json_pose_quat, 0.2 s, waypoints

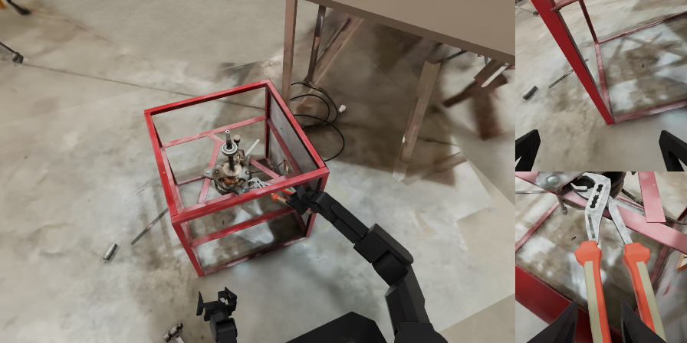R 646 -183 412, 64 36 -68, 48 -88 -1, 35. L 442 230 300, 93 0 -36, -12 -94 -31, 99. Camera 104 186 1536, 53 -22 -82, -38 -93 0
{"right": {"position": [0.646, -0.183, 0.412], "rotation": [0.102, -0.889, -0.228, -0.384], "gripper": 0.035}, "left": {"position": [0.442, 0.230, 0.300], "rotation": [0.095, -0.812, 0.139, -0.559], "gripper": 0.099}}

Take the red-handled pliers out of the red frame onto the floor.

{"right": {"position": [0.648, -0.176, 0.410], "rotation": [0.103, -0.889, -0.229, -0.383], "gripper": 0.034}}
